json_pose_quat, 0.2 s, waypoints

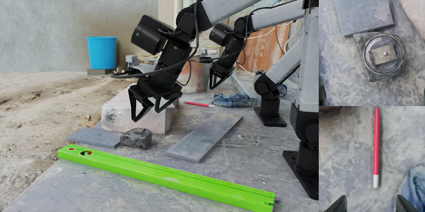R 191 -297 94, 40 -14 -91, -34 -94 0, 45. L 372 132 103, 42 -22 -88, -47 -88 -1, 89. Camera 247 797 305, 14 -95 -27, -99 -14 0
{"right": {"position": [0.191, -0.297, 0.094], "rotation": [0.035, 0.961, -0.170, 0.213], "gripper": 0.045}, "left": {"position": [0.372, 0.132, 0.103], "rotation": [0.057, 0.940, -0.236, 0.240], "gripper": 0.089}}

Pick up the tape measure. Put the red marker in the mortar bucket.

{"right": {"position": [0.194, -0.302, 0.078], "rotation": [0.038, 0.959, -0.184, 0.211]}, "left": {"position": [0.376, 0.121, 0.089], "rotation": [0.066, 0.936, -0.250, 0.238], "gripper": 0.088}}
